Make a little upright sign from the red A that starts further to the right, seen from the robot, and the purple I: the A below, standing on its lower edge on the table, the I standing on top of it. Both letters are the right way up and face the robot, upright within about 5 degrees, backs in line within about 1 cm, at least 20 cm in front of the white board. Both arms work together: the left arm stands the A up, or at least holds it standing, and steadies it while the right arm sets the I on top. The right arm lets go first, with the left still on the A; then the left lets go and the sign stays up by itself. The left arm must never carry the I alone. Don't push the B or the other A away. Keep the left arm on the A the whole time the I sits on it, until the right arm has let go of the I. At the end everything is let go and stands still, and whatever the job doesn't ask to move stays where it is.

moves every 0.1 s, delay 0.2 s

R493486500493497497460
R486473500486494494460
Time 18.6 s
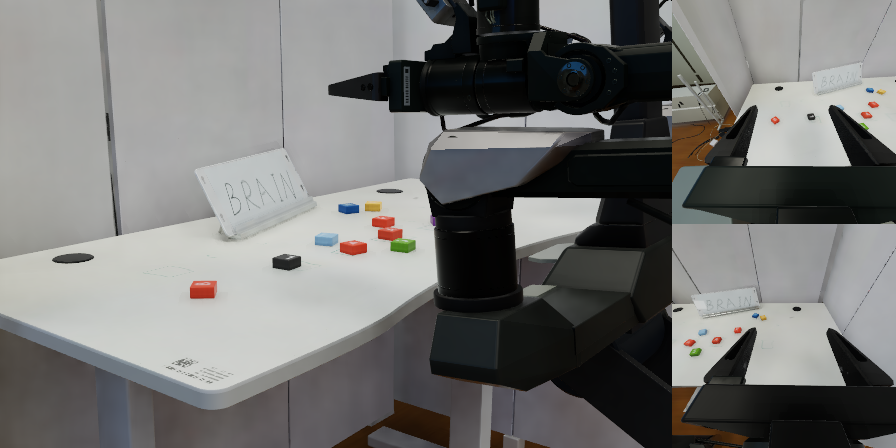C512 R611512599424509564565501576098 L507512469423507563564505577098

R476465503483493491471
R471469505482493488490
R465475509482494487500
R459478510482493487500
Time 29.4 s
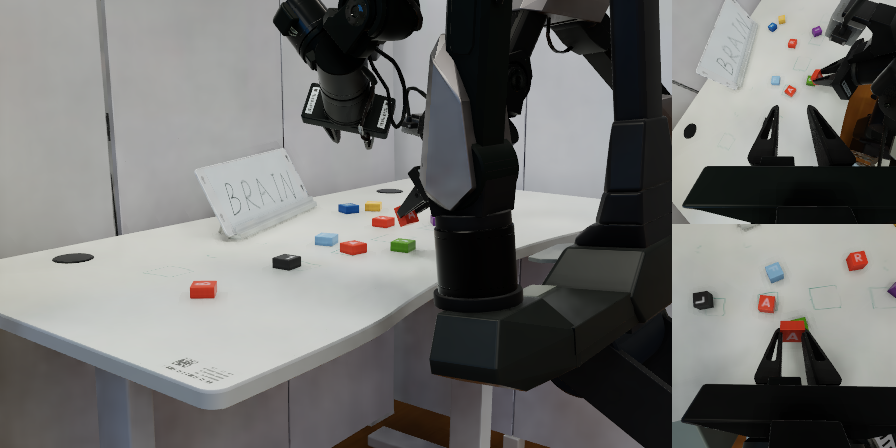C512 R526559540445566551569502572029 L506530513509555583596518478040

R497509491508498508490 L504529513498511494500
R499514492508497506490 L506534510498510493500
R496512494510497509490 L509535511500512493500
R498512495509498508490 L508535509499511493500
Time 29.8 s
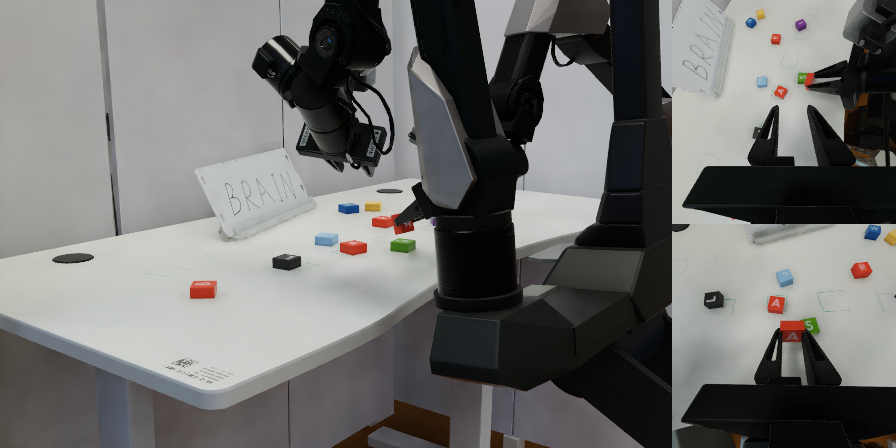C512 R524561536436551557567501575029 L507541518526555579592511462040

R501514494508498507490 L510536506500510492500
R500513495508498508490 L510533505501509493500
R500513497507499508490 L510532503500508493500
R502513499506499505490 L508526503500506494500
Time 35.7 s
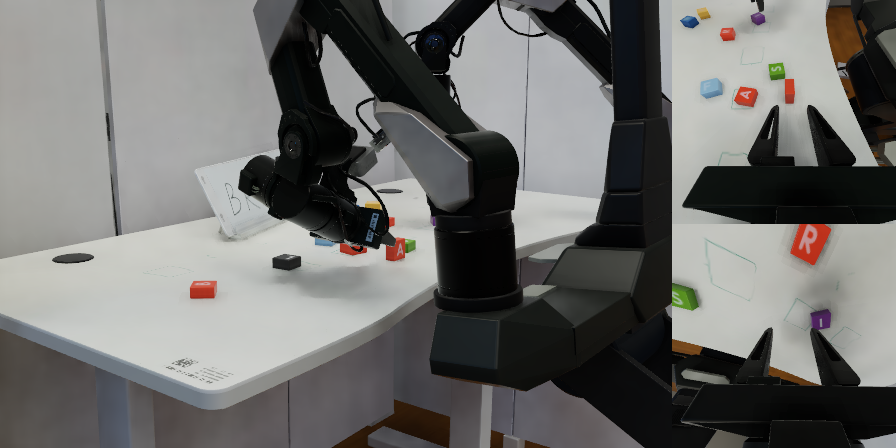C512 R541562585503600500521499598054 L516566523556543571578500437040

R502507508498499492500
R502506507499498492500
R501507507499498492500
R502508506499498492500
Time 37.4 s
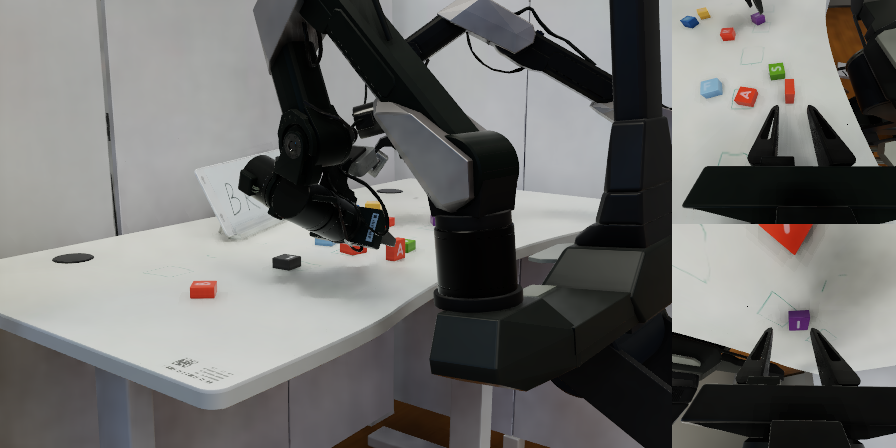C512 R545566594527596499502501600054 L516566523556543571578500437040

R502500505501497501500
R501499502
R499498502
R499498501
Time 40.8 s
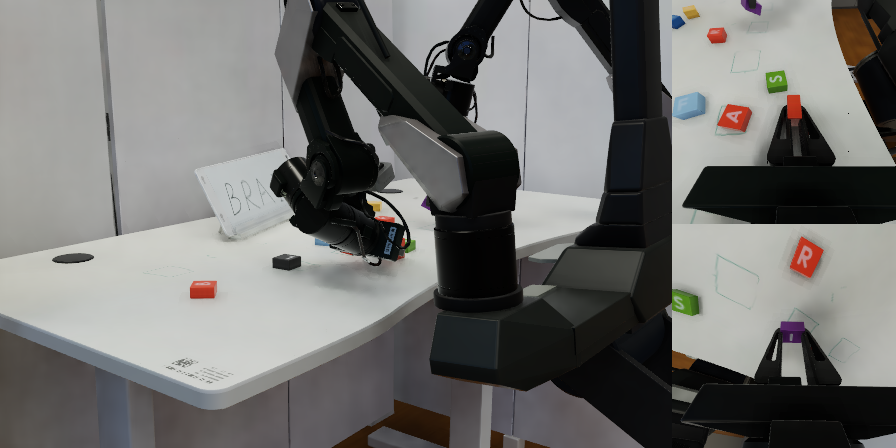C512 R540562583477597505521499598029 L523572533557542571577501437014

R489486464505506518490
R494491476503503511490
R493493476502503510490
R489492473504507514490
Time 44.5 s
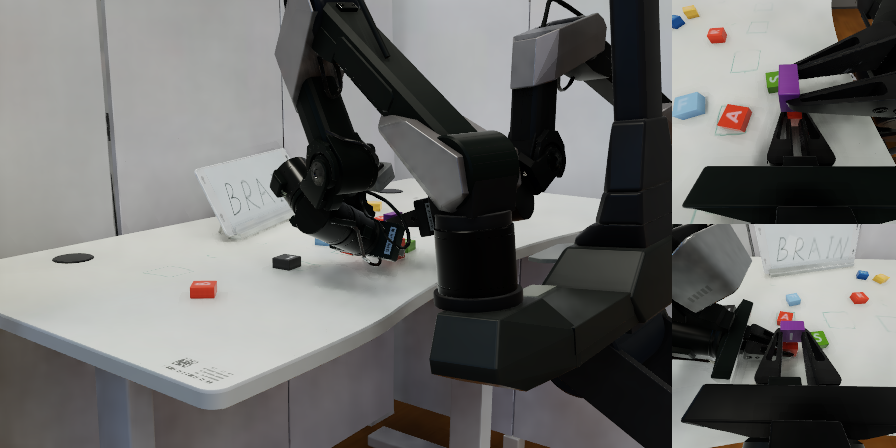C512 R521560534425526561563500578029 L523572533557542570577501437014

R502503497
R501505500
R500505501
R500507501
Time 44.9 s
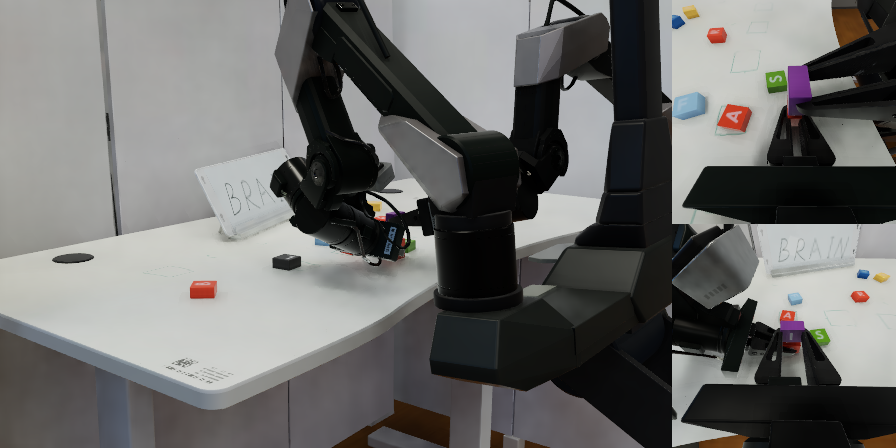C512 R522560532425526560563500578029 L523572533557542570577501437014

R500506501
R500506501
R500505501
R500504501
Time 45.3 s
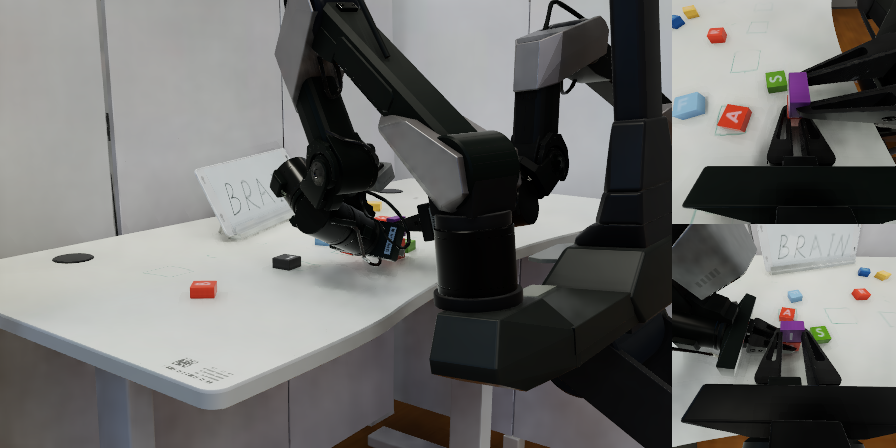C512 R522562532425526560563500578029 L523572533557542570577500437014

R499503501501501500520
R499503501501501500520
R500503501500500499516
R500502501
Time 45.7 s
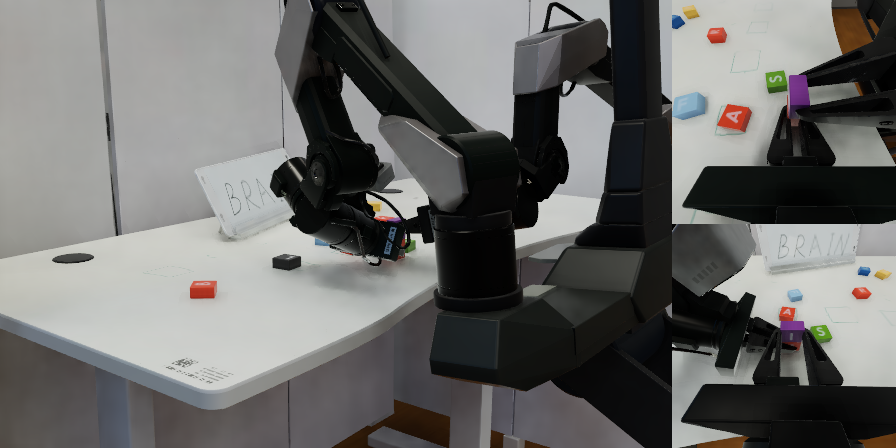C512 R522562532425526561563500578031 L523572533557542570577500437014

hold
hold
hold
hold
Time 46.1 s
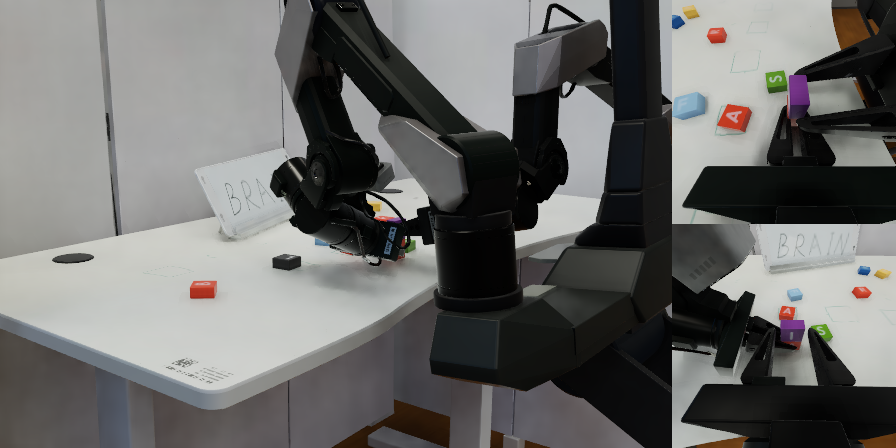C512 R522563532425526561563500577048 L523572533557542570577500437014

hold
hold
hold
R505496496
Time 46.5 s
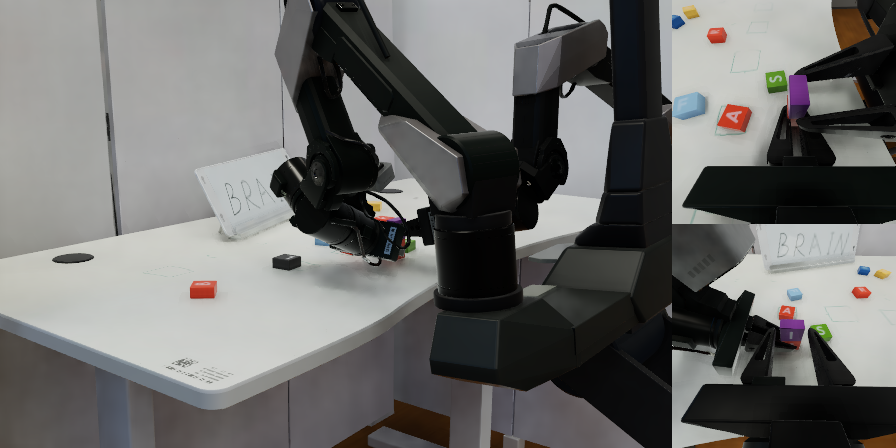C512 R522563532425526561563500577048 L523572533557542570577500437014

R509492493
R515484486
R518478482
R517472482 L500500500500500500526
R514468484 L500500500500500500526
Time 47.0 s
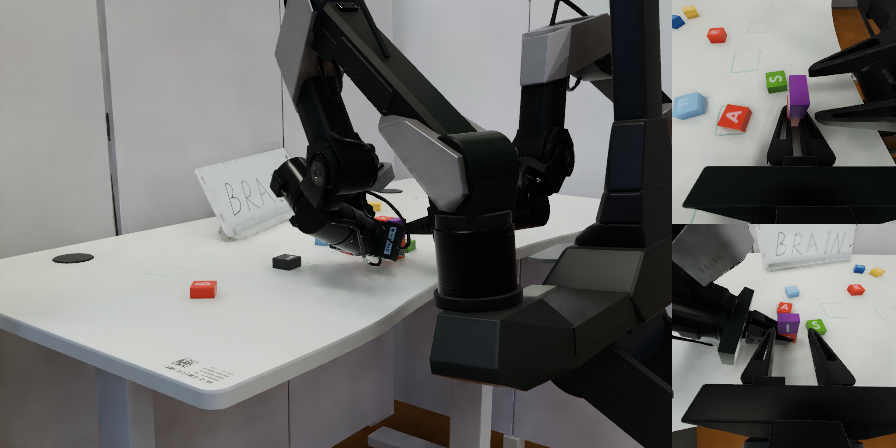C512 R527561529426527562564499577048 L523572533557542570577500437014

R507477491 L500498499500500500520
R501488495 L499497498
R500497499 L494493494
L491490490
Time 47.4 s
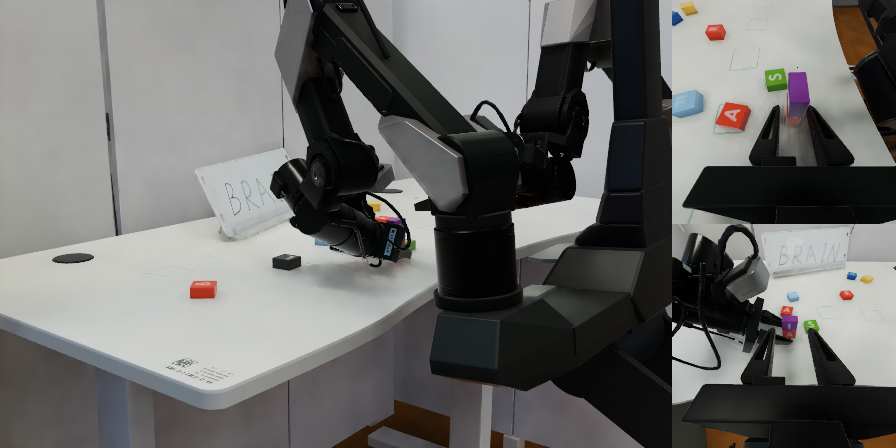C512 R531552524425527561563500578048 L523573532557542570578500437038

L485484486
L484483485
L483483488
L489487495
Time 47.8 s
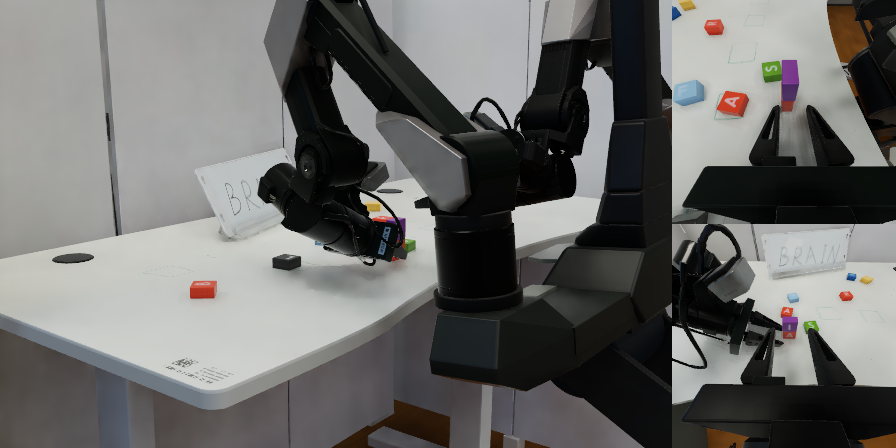C512 R531552524425527561563500578048 L520571527558543569577498436039

L492488497
L493489495
L492489495
L492490497
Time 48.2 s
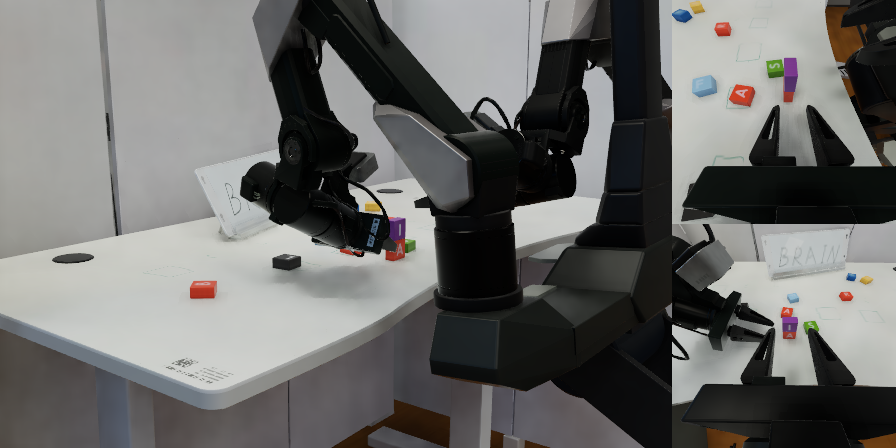C512 R531552524425526561563500578048 L517568523558543569577499437039

L494491498
L494491497
L494491497
L494491498
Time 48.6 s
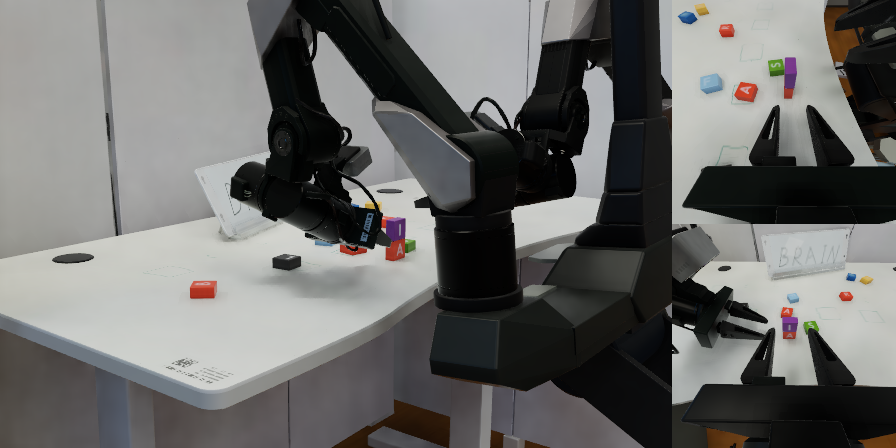C512 R531552524425526561563500578048 L514565521558543569577499437039

L496493500
L498495501
L499496501
L499497501
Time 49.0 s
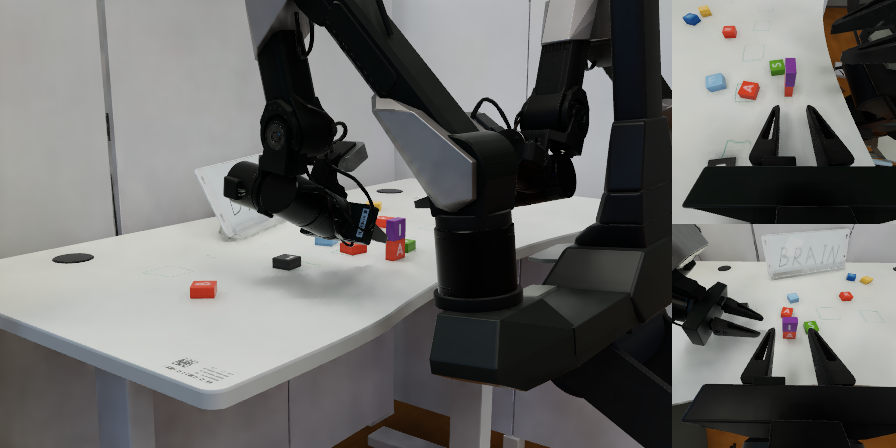C512 R531552524425526561563500578048 L513564520557543570578499437039

L499497501
L499497501
L499498501
hold
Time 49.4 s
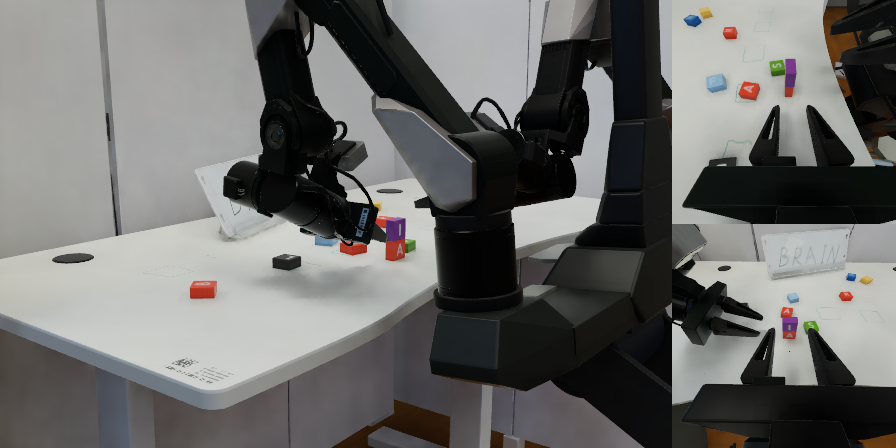C512 R531552524425526561563500578048 L513564520557543570578499437039

hold
hold
hold
hold
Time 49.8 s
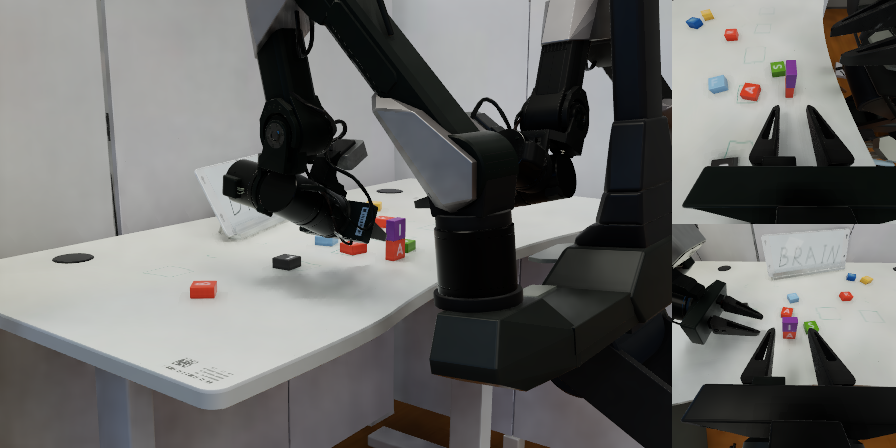C512 R531552524425526561563500578048 L513563520557543570578500437039

hold
hold
hold
hold
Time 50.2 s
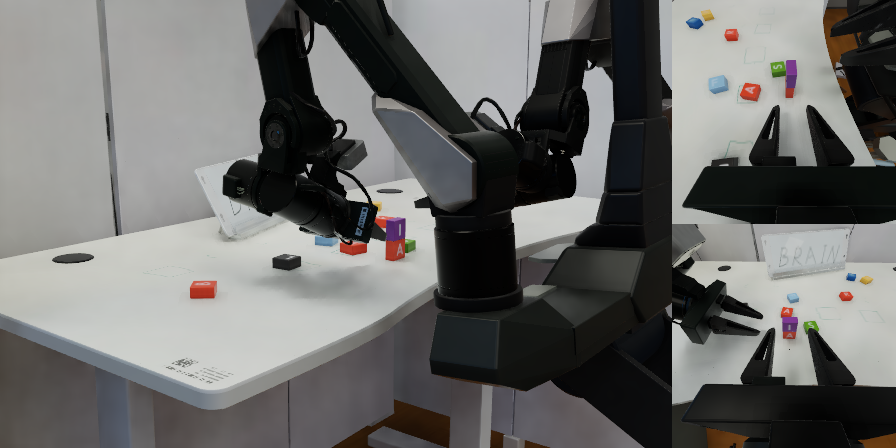C512 R531552524425526561563500578048 L513563520557542570578500437039

hold
hold
hold
hold
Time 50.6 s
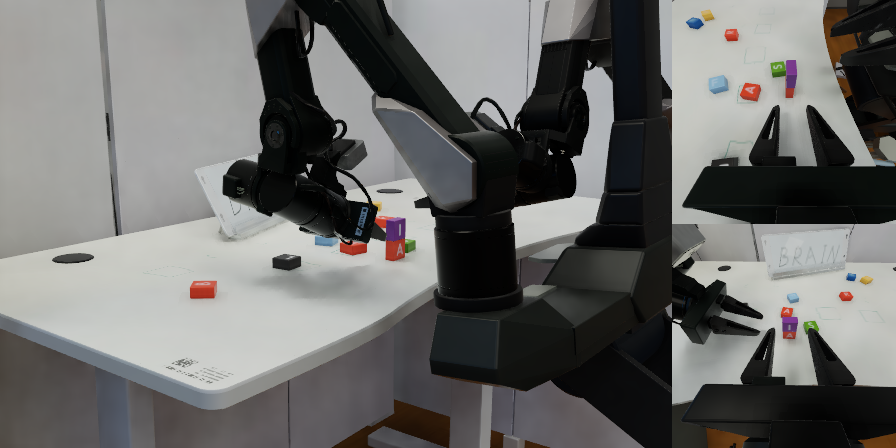C512 R531552524425526561563500578048 L513563520557542570578500437039

done
